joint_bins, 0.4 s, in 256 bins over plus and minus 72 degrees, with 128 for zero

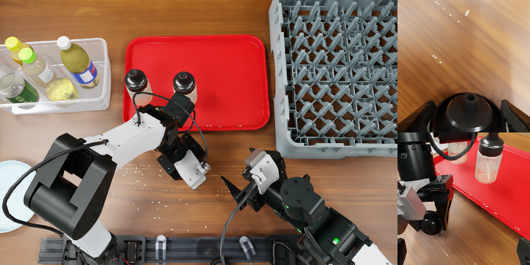R joints 44 23 13 -15 1 0, 179 -76 149, 65 62 -43, 69 -72 0, 91. L joints -30 104 55 -42 28 110, 200 32 26, -27 -40 -87, -65 74 -14, 55. Camera 18 5 889, 31 1 -95, -1 -100 -2

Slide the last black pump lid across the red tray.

128 128 128 128 128 128 247 128 128 128 128 129 129 39
